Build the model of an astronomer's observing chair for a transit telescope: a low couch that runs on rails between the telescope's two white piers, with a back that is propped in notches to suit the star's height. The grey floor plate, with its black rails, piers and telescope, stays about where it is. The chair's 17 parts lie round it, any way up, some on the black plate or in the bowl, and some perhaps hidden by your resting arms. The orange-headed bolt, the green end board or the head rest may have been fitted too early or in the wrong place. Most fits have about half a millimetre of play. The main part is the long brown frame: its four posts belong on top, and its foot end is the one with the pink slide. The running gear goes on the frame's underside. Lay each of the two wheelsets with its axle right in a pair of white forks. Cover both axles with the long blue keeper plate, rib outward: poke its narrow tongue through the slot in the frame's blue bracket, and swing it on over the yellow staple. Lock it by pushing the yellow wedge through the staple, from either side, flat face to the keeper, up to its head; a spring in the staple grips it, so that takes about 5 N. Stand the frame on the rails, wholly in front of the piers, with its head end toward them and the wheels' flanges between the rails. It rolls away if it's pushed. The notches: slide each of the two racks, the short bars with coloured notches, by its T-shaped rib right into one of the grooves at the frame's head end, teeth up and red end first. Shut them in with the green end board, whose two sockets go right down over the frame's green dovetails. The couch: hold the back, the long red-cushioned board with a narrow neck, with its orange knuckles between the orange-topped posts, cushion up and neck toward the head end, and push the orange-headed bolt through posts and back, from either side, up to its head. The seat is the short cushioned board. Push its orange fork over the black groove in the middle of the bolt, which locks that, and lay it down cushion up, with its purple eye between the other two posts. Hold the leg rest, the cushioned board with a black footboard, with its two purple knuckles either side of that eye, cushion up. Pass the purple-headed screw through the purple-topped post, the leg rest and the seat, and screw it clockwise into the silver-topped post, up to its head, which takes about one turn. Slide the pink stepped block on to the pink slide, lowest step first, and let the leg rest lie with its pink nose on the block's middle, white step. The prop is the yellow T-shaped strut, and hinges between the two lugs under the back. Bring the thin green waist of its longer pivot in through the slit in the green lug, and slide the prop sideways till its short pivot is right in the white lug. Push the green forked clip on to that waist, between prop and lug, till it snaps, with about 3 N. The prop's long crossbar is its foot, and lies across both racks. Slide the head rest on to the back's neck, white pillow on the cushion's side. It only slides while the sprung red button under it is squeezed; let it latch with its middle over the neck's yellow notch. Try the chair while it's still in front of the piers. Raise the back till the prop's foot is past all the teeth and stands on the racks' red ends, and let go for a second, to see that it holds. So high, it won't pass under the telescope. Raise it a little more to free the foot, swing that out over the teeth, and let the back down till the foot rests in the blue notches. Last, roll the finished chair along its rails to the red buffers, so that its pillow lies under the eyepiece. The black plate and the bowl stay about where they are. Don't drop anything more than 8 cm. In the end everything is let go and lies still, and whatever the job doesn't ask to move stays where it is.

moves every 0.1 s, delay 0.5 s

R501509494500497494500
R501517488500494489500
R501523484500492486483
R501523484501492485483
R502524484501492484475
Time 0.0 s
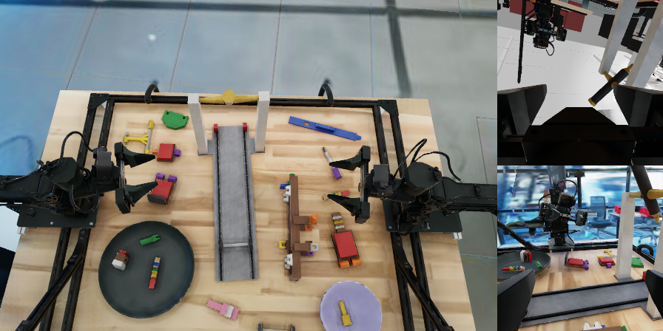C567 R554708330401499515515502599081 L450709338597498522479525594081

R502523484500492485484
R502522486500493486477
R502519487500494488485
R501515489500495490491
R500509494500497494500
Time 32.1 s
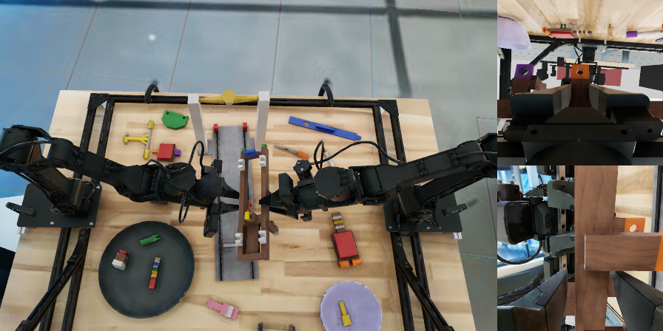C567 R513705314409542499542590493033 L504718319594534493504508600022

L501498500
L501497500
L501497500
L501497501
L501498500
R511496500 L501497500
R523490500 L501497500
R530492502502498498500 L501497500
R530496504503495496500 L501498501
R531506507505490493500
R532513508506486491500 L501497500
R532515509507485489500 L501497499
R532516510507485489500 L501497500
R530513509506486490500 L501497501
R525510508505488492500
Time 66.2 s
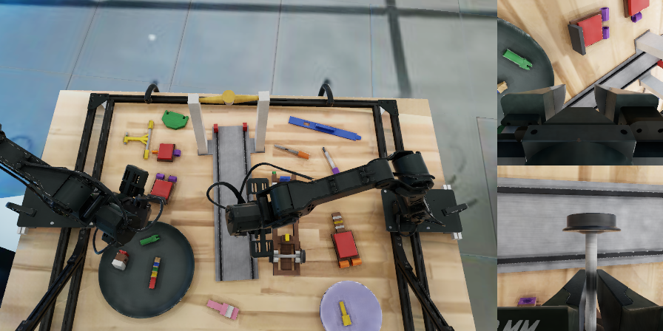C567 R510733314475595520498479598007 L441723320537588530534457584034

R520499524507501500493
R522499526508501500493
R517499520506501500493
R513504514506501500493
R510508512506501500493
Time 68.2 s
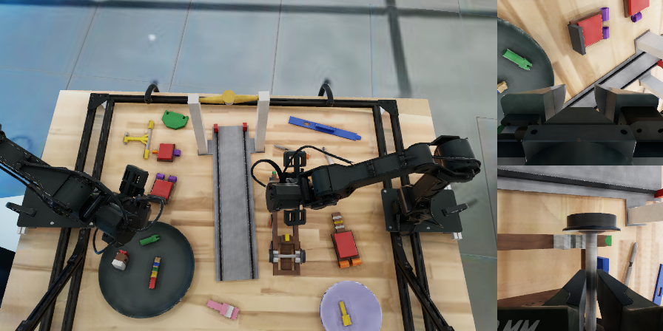C567 R531734338476584548501451587007 L441723320537588530534457584034

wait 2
R500506501
R500510500500501499493
R500511500
R500509500
R500508500
R500506499
R500506499
R500505500
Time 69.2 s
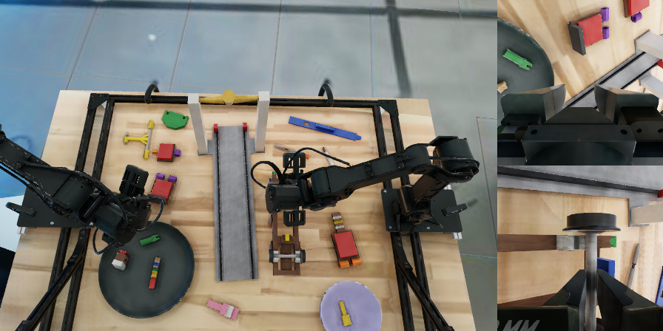C567 R531737338477584549501450587007 L441723320537588530534457584034

R500504501
R500505500
R500504500
R500503500
hold
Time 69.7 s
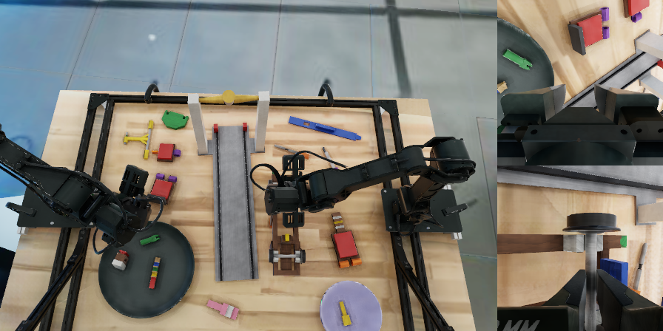C567 R531740338477584549501450587007 L441723320537588530534457584034

hold
hold
hold
hold
hold
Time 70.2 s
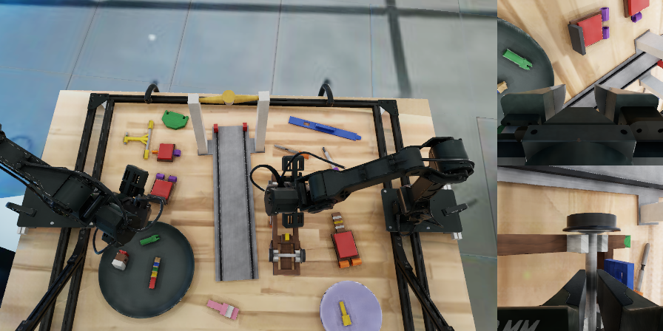C567 R531741338477584549501450587007 L441723320537588530534457584034

R501501499500500500514
R500500500500500500513
R501500499500500500511
hold
hold
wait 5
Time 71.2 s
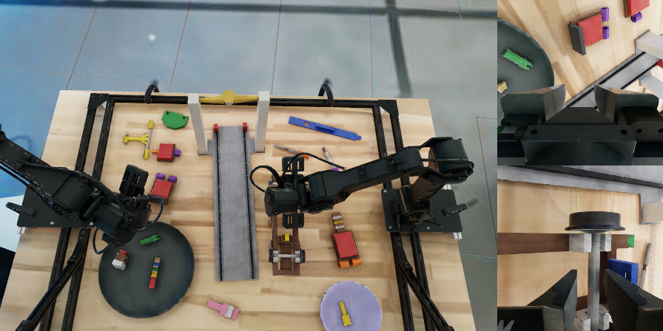C567 R531742338477584549501450587019 L441723320537588530534457584034

hold
R503489494
R506479488
R512469493496501503500
R516466501492503505500
R519473514492503506500
R520482522493503505500
R521487527494502504500
R513491517496501503500
R514496518497501502500
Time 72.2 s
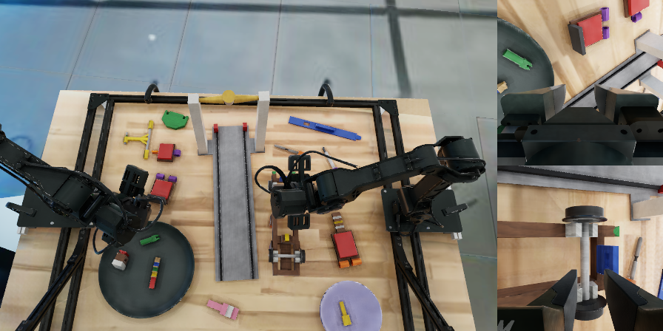C567 R535730335474586545505455589019 L441723320537588530534457584034

R518497524496502503500
R521496530495502504500
R514498519497501502500
R514500518498500502505
R518503523497501502505
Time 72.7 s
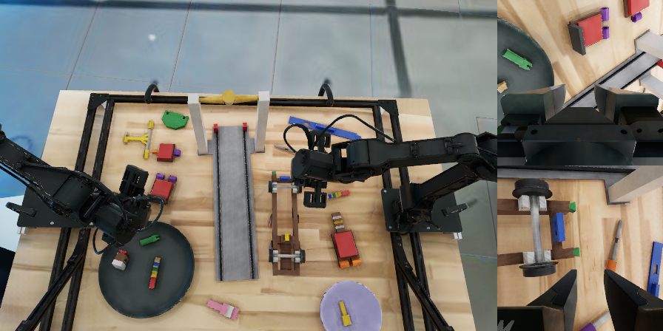C567 R544724345470587538512464592019 L441723320537588530534457584034

R521504529496501503500
R514503520497501502500
R514506519497501502500
R517509523496501502500
R521512528496501503500
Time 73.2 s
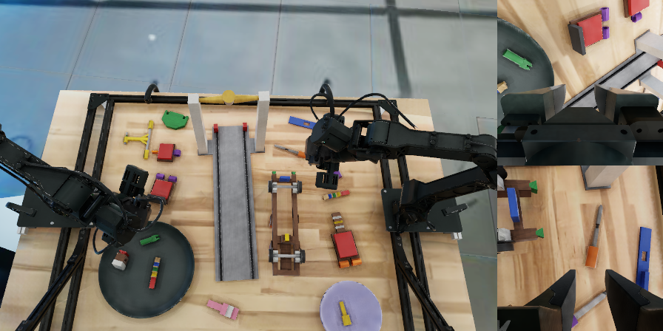C567 R553723357467588533516470594023 L441723320537588530534457584034

R513508518498500502500
R513510518497501502500
R516514522496502502500
R520517527496502503500
R512511517497500502500
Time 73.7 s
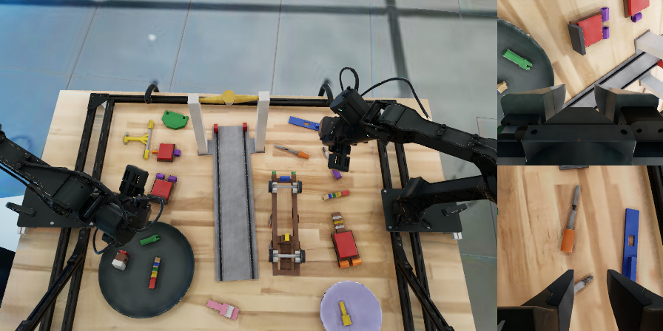C567 R562727369464589528520478595024 L441723320537588530534457584034

R511514516497501502500
R513519519496501503500
R516521522496502503500
R511515516497501502500
R506515511496501503500
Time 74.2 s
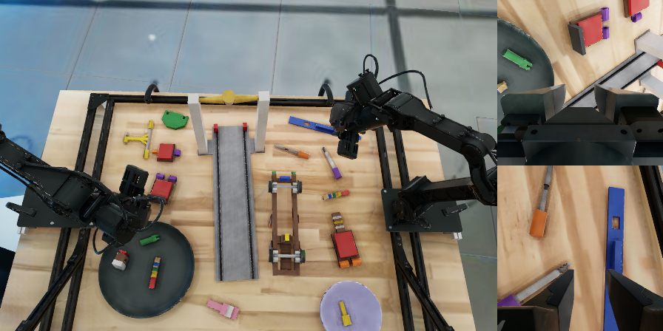C567 R569733379460589524522484596024 L441723320537588530534457584034

R504514509496501503500
R503514507496501502500
R502511506498501502500
R503509505498501502500
R502507504
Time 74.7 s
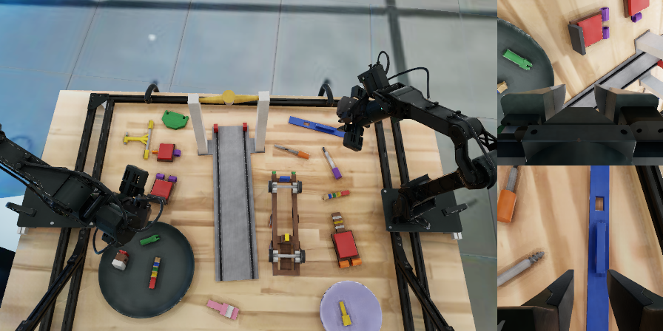C567 R575741386457588519526492596024 L441723320537588530534457584034

R501506504499500501500
R501505503
R501504503498500501500
R501504502
R501504503499501501500
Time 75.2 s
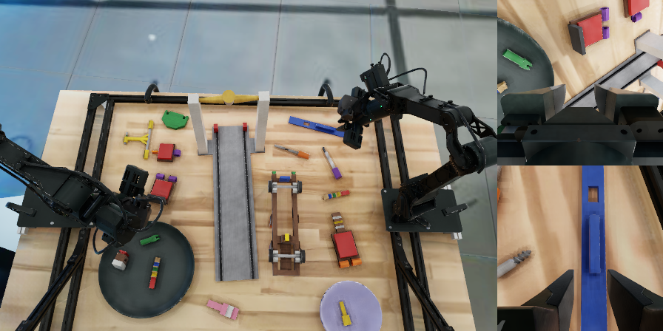C567 R576746389454587516528497596024 L441723320537588530534457584034

R501504502
R500502501
hold
hold
hold
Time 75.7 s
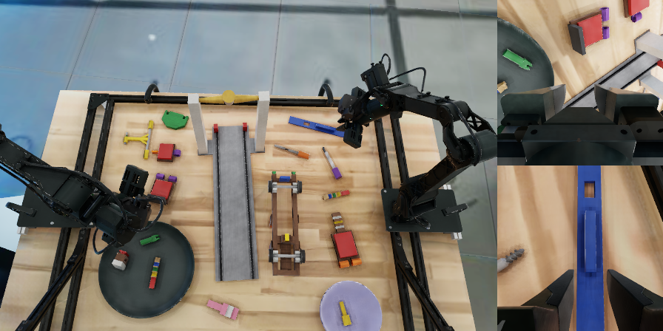C567 R577748391453587515529499596024 L441723320537588530534457584034

R497506501
R494511502
R494512502
R496508501
R497506501
R497507500
R497506501
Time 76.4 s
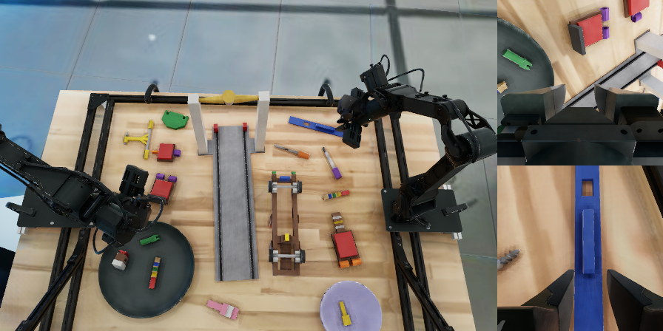C567 R575751391453587515529500596024 L441723320537588530534457584034

R498505501
R498504500
R498504501
R497505500499500500500
R498504501
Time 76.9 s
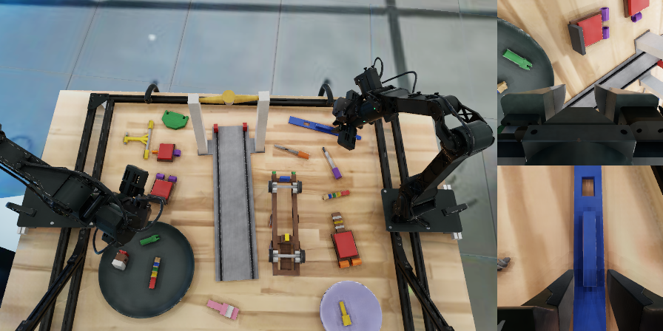C567 R574754392453587515529499596024 L441723320537588530534457584034

R499501501500500500476
R500500501500500500476
R500500501500500500487
R500500500500500500491
R500500500500499500491
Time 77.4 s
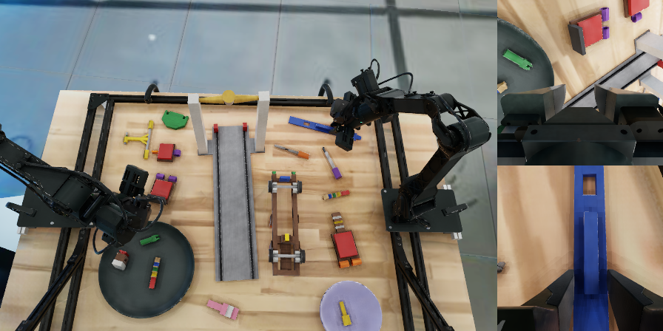C567 R573756392453587514529500596024 L441723320537588530534457584034

R500500500500500500491
hold
hold
hold
hold
hold
